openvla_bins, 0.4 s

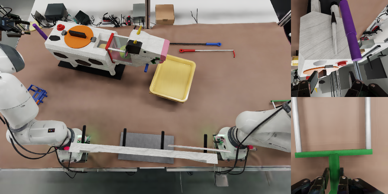R 987 184 969, 3 38 92, 100 -2 -3, 21. L -695 -412 861, 82 -6 56, -21 -96 20, 59. Camera 1040, -2 -35 -94

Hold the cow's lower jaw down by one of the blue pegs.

122 117 114 126 129 138 1 163 139 120 139 122 150 178
